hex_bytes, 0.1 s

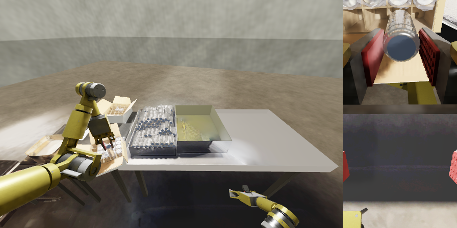R 419 839 316, 0 84 54, 100 0 -1, 83. L -372 559 447, 5 99 -11, 91 0 42, 32. Base. Camera 760, 0 58 81, 100 0 0

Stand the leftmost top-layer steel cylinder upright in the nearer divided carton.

8008008008008008000007ED7F283D8107DF7F7FFF800800800
